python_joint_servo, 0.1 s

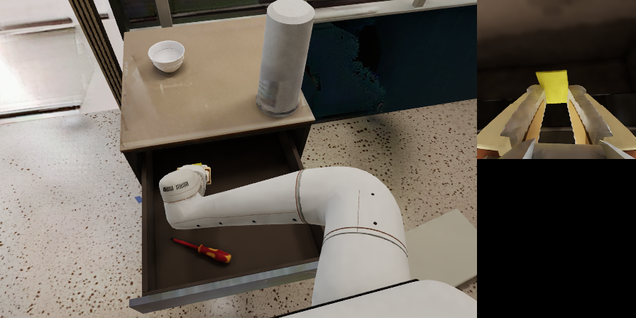R joints 28 14 32 106 -63 60 -75, 642 64 -76, 71 -12 -70, 19 98 2, 28. Camera 152 48 669, 56 -13 -82, -23 -97 0
arm.servo_j([0.485, 0.246, 0.559, 1.843, -1.101, 1.047, -1.311])
arm.gripper.move(0.028)

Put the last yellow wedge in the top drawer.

arm.servo_j([0.461, 0.295, 0.558, 1.889, -1.191, 0.969, -1.265])
arm.gripper.move(0.000)
